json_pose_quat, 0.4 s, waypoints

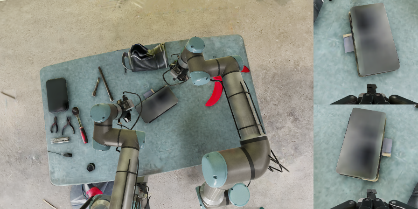R 658 -76 184, -16 23 -96, 81 58 0, 0. L 520 210 184, 8 -26 -96, -96 -27 0, 0. Camera 390 76 1233, 13 -2 -99, -17 -99 0
{"right": {"position": [0.658, -0.076, 0.184], "rotation": [0.124, -0.451, -0.881, -0.064], "gripper": 0.000}, "left": {"position": [0.520, 0.210, 0.184], "rotation": [0.082, 0.788, -0.600, 0.111], "gripper": 0.000}}

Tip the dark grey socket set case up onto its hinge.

{"right": {"position": [0.655, -0.070, 0.067], "rotation": [0.123, -0.451, -0.882, -0.064]}, "left": {"position": [0.523, 0.207, 0.068]}}
